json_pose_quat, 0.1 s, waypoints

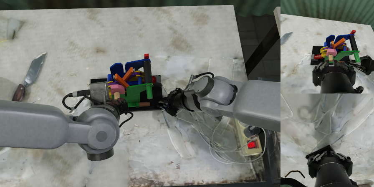R 444 -90 22, 25 45 -86, -87 49 0, 13. L 424 50 142, 53 -10 -84, 2 -99 13, 16. Camera 119 -7 996, 35 -2 -94, -5 -100 0
{"right": {"position": [0.444, -0.090, 0.022], "rotation": [0.227, -0.488, 0.832, 0.134], "gripper": 0.013}, "left": {"position": [0.424, 0.050, 0.142], "rotation": [0.059, 0.959, 0.028, 0.275], "gripper": 0.016}}

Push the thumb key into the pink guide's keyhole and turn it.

{"right": {"position": [0.442, -0.093, 0.020], "rotation": [0.224, -0.489, 0.833, 0.132], "gripper": 0.012}, "left": {"position": [0.426, 0.049, 0.143], "rotation": [0.145, 0.949, 0.054, 0.274], "gripper": 0.000}}
